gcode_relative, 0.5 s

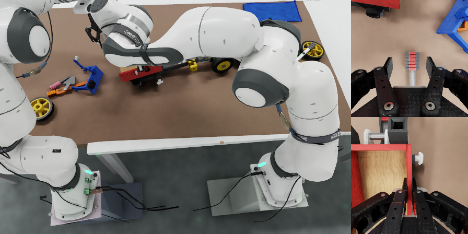R 385 100 122, 7 -29 -96, -98 -20 -1, 8. L 550 274 91, -36 -12 -93, -31 95 -1, 58. Camera -235 17 914, 44 -3 -90, -6 -100 0

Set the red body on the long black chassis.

T1 G91 G1 X0.0 Y0.0 Z0.3 A0.0 B0.0 C0.0 S0.5
T2 G91 G1 X0.0 Y0.0 Z0.0 A0.0 B0.0 C0.0 S58.4
